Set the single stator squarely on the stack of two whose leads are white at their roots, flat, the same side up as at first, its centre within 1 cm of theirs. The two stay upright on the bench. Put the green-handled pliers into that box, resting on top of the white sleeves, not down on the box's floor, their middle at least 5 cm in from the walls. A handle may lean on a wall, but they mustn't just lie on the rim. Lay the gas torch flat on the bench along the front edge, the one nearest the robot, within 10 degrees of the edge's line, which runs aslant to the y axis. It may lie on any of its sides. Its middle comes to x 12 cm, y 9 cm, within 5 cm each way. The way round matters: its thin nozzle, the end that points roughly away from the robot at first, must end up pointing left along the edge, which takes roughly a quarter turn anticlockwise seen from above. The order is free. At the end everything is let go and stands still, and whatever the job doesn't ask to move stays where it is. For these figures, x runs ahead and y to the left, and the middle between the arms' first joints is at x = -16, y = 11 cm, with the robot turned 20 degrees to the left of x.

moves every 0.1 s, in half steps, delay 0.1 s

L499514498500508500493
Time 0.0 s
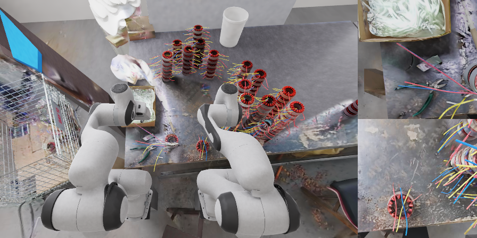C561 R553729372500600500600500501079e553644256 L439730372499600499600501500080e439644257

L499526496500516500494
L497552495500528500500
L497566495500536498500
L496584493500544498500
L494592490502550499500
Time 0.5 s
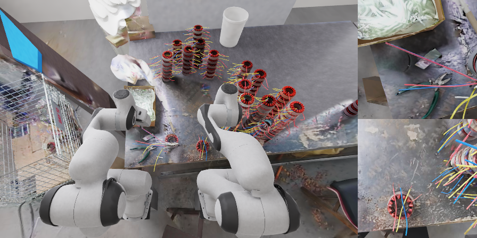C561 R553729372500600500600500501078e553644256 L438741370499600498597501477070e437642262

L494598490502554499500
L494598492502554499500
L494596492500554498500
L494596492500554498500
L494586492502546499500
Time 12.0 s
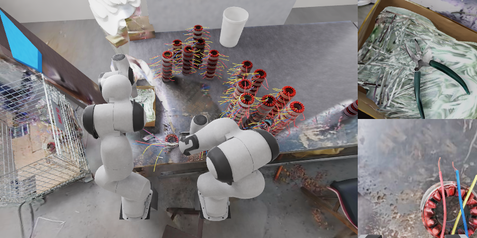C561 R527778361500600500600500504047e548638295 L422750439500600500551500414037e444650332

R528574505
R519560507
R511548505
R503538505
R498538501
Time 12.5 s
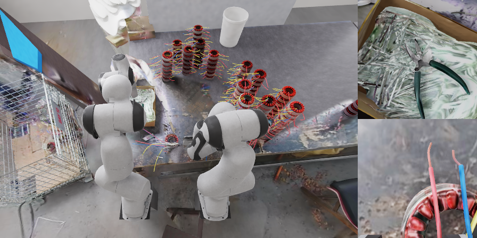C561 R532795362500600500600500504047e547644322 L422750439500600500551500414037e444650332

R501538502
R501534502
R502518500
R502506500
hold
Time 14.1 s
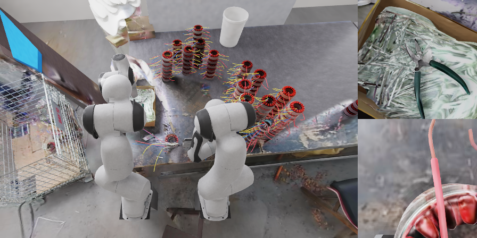C561 R532802362500600500600500503025e542650332 L422750439500600500551500414037e444650332

R500500502500500500476
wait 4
R500478500
R500456500
R494420501
R488402497
R457402492
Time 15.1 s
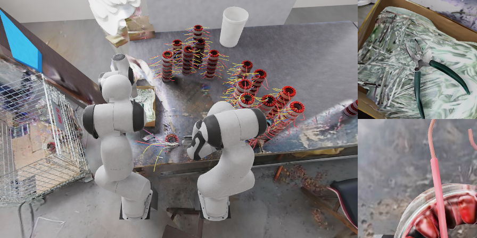C561 R531792363500600501600500503025e547643319 L422750439500600500551500414037e444650332

R424408482e477472340
R391432474
R391460474
R391478476
R384474476
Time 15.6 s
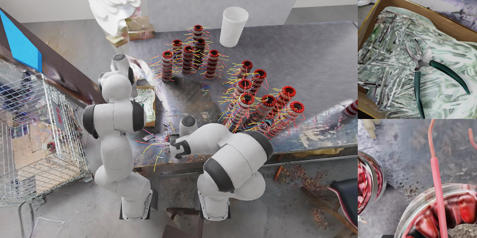C561 R513775358500600501600500504025e544638291 L422750439500600500551500414037e444650332

R389470475
R399474476
R422480483
R435486486
R463492493
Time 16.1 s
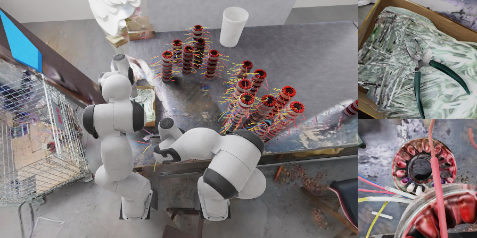C561 R485769352500600500600500504025e541638289 L422750439500600500551500414037e444650332

R476494496
R490498498
R496498501
R498498500
hold
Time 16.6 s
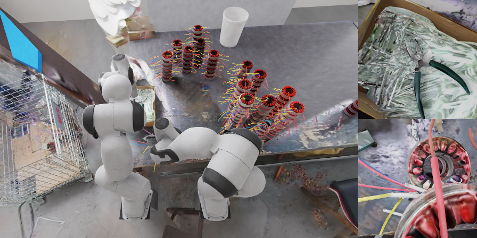C561 R481768351500600500600500503025e541638290 L422750439500600500551500414037e444650332

hold
R499500522
R498504543
R500510570
R499514580
R499524564
R498534543
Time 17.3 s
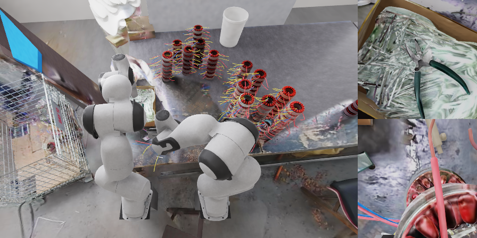C561 R481770364500600500600500503025e539640302 L422750439500600500551500414037e444650332

R497536514
R497530505
R498520501
R498520500
R498512500
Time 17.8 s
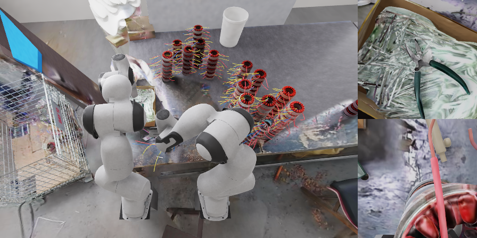C561 R481777368500600500600500503025e539642314 L422750439500600500551500414037e444650332

R498504501
hold
hold
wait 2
R500500498500500500514
R500500498500500500509
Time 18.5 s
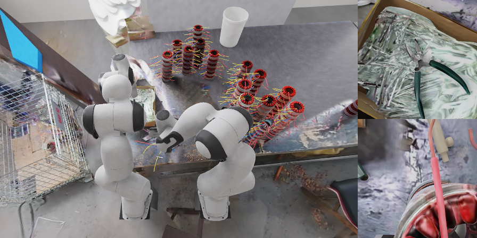C561 R481778368500600500600500503025e539643316 L422750439500600500551500414037e444650332

R502500500500500500509
R500500498
R500504498
hold
hold
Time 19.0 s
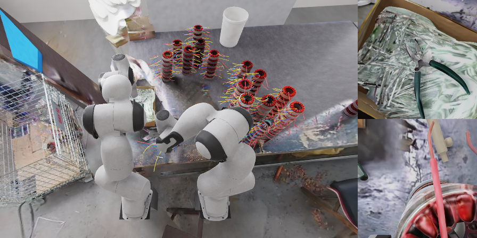C561 R481778368500600500600500503033e539643315 L422750439500600500551500414037e444650332

hold
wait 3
R500478500
R500456500
R502428499500498500512
R501420494500496500512
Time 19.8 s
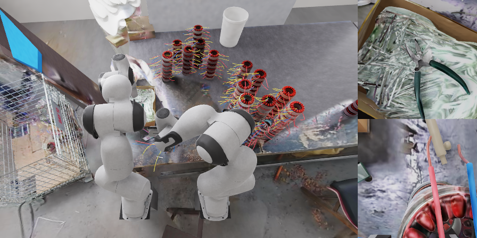C561 R480773369499600500600501504035e539641311 L422750439500600500551500414037e444650332

R506420518500490500509
R510420544499484498500
R515466584498480500500
R517512607498478500500
R513578592498478500500
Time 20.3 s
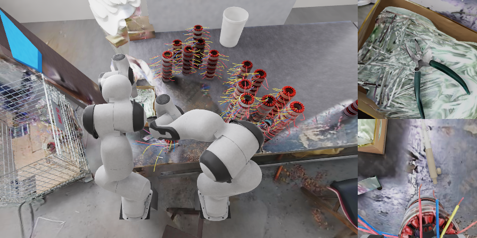C561 R482755377500600501599500515044e541639299 L422750439500600500551500414037e444650332

R506602567498478500500
R498596524502482500500
R498580508502488500500
R498554500502492499500
R498538500500494498500
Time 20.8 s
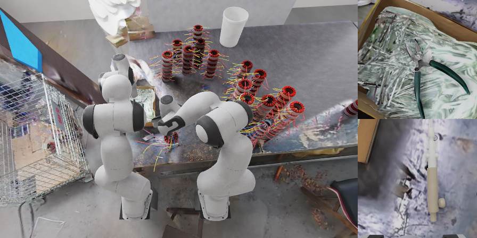C561 R484779391499600499595501532044e541648329 L422750439500600500551500414037e444650332

R500514502
hold
hold
hold
hold
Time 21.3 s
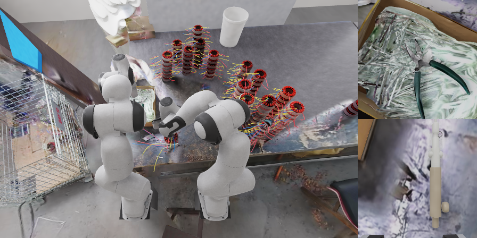C561 R484783391500600500594500534044e540651333 L422750439500600500551500414037e444650332

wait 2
R506516510
R510530519
R514556534
R516568543
R515568539
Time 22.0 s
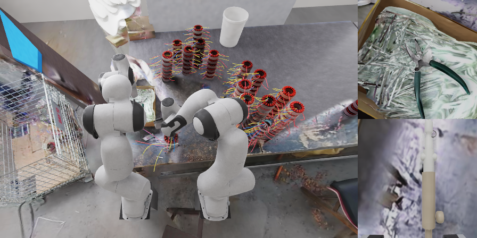C561 R487790395500600500594500534044e540654338 L422750439500600500551500414037e444650332

R511560531
R501542515
R496534507
R496526501
R500526502
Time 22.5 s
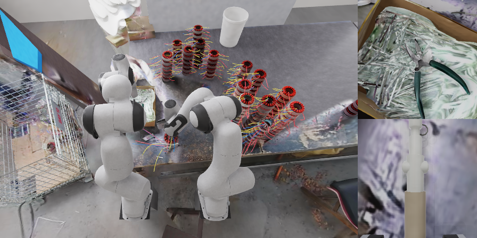C561 R489802400500600500594500534044e538663347 L422750439500600500551500414037e444650332

R499516504
R499508504
hold
hold
hold
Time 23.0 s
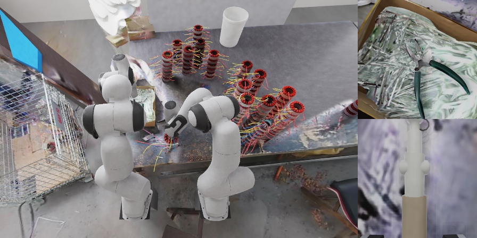C561 R489805400500600500594500534044e537665349 L422750439500600500551500414037e444650332

R498500500500500500460
R498500500500500500460
R500500500500500500471
R500500500500500500482
R500500500500500500482
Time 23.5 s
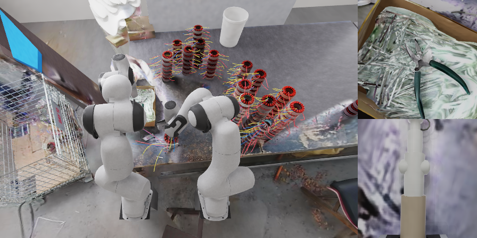C561 R489805400500600500594500534019e537665349 L422750439500600500551500414037e444650332

R500500500500500500482
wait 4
R508482502500496500490
R513462505
R552456517500482500490
R585466525500468502490
R614478532500460502490
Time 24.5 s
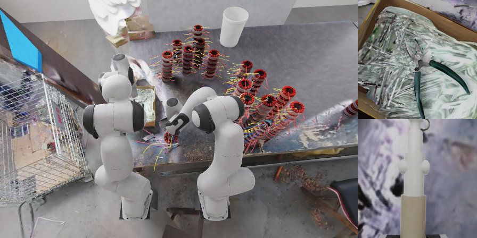C561 R495799403501600500590499544019e542661346 L422750439500600500551500414037e444650332

R617476536500458502490
R612470523500454500490
R613470511500450502490
R613478482500446502490
R611482465500444502490
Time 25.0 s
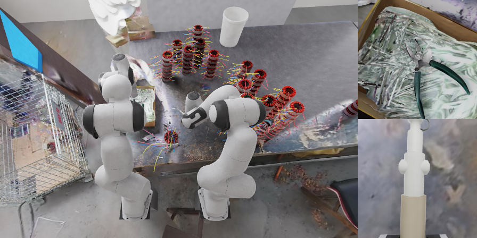C561 R526793409500600500564500577019e558656342 L422750439500600500551500414037e444650332

R591488431500444500490
R577492412500444502490
R559498391501450502490
R550502387501454502490
R536504383502456500490
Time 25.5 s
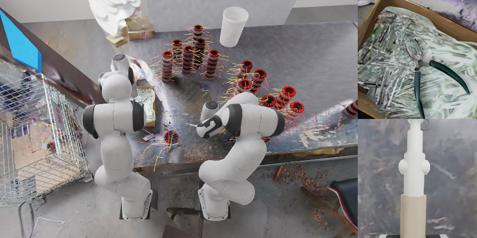C561 R547792389500600499519501598019e567649330 L422750439500600500551500414037e444650332

R532506386500458500490
R509510403502470500490
R487518419502480500490
R463526448502492500490
R459534465
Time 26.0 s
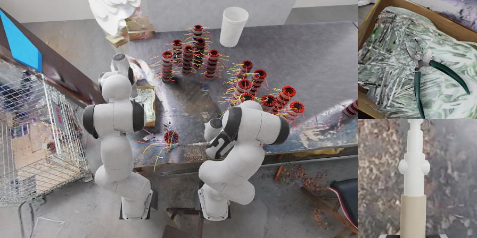C561 R550795363500600499491501600019e566646324 L422750439500600500551500414037e444650332

R476534488
R494532499
R505524505
R501522502
R496512501
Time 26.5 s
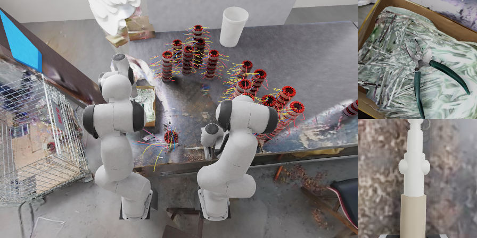C561 R546803360500600499491501600019e563652336 L422750439500600500551500414037e444650332

R497502503e510504502
Re510498494
hold
hold
R496498499
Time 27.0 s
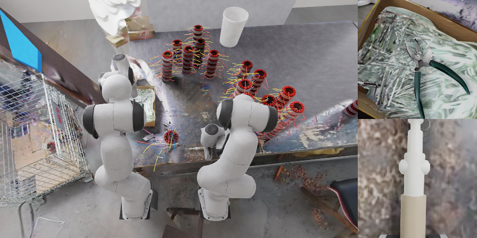C561 R546804360500600499491501600019e564654338 L422750439500600500551500414037e444650332

hold
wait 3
R500500500500500500524
R500500500500500500524
R500500500500500500523
hold
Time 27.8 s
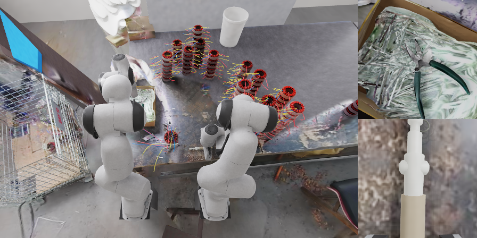C561 R546804360500600500491500600041e564654338 L422750439500600500551500414037e444650332

hold
hold
hold
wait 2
R501478502
R501456504
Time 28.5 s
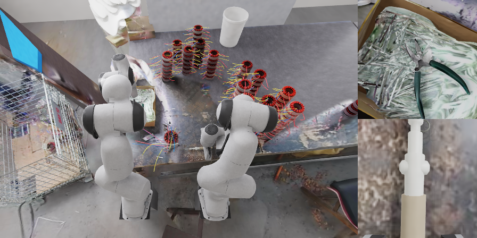C561 R546804361499600499491500600041e564653336 L422750439500600500551500414037e444650332

R495440536
R493444564
R488448602e502480457
R486442616e498484467
R488444600
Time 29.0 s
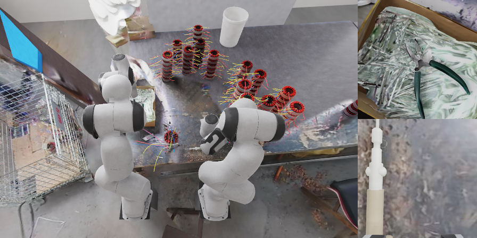C561 R544792374500600500491500600041e563645324 L422750439500600500551500414037e444650332

R487458577
R493484535
R498490524
R497496512
R497498505
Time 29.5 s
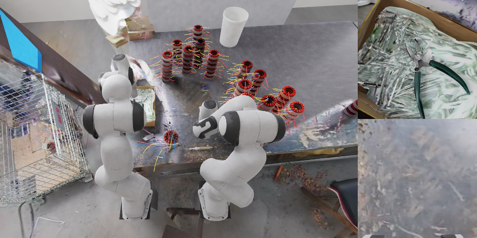C561 R543784389500600500491500600041e562644321 L422750439500600500551500414037e444650332

hold
hold
hold
hold
hold
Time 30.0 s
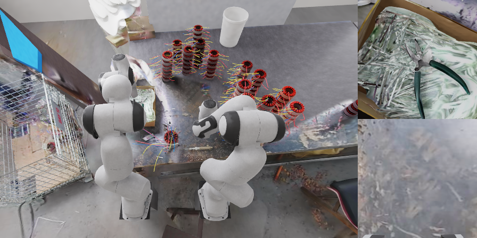C561 R542784389500600499491501600041e562644321 L422750439500600500551500414037e444650332

hold
hold
hold
hold
hold
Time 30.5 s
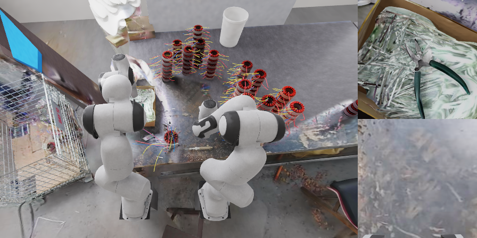C561 R542784389500600499491500600041e562644322 L422750439500600500551500414037e444650332

hold
hold
hold
hold
hold
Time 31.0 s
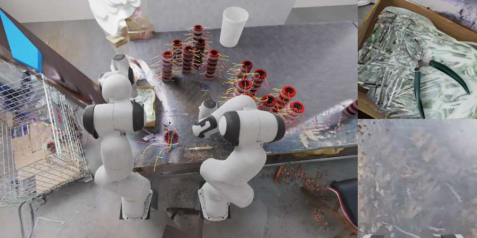C561 R542784389500600500491500600041e562644322 L422750439500600500551500414037e444650332

done
